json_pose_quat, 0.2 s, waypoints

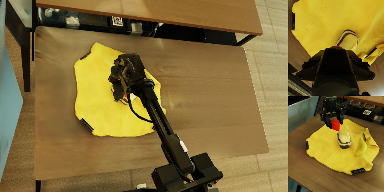R 357 26 97, -8 -17 -98, 89 -45 0, 37. Camera 150 249 721, 26 -41 -88, -12 -91 39
{"arm": {"position": [0.357, 0.026, 0.097], "rotation": [0.050, 0.849, 0.521, -0.078], "gripper": 0.037}}

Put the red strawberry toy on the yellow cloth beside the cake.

{"arm": {"position": [0.373, 0.063, 0.041], "rotation": [0.045, 0.844, 0.530, -0.071], "gripper": 0.000}}
